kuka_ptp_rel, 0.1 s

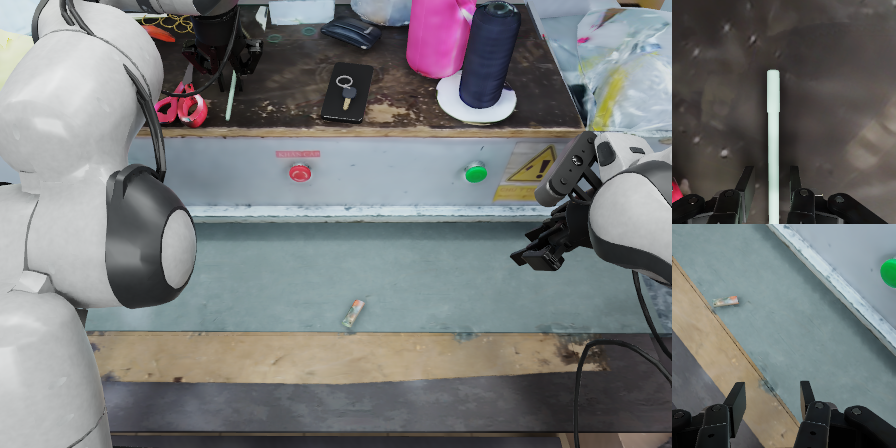R joints 25 -37 -38 -152 2 134 -64, 429 -276 293, 28 35 -89, 79 -62 0, 44. L joints 1 37 -8 -60 6 103 -8, 764 199 330, 12 0 -99, 1 -100 0, 30. Camera -2 7 933, 59 0 -80, 0 -100 0

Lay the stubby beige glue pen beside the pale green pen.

R: GRIP(43.8)
L: PTP_REL {A1 -0.05, A2 -1.90, A3 -0.23, A4 -1.37, A5 -0.01, A6 -0.58, A7 -0.17}
L: GRIP(29.3)
